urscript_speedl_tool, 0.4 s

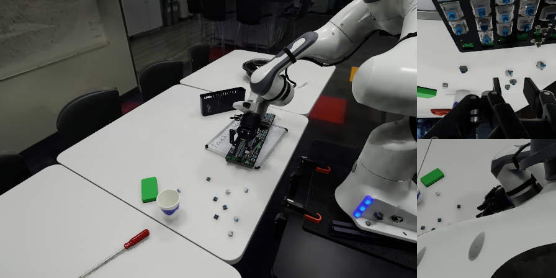R 106 610 698, -36 69 -62, 85 -2 -52, 34. Camera 689, -1 60 80, 100 2 0

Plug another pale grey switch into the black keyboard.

speedl(in_tool([-0.096, -0.082, 0.083, 0.12, 0.26, 0.22]), a=5)
rq_move(157)
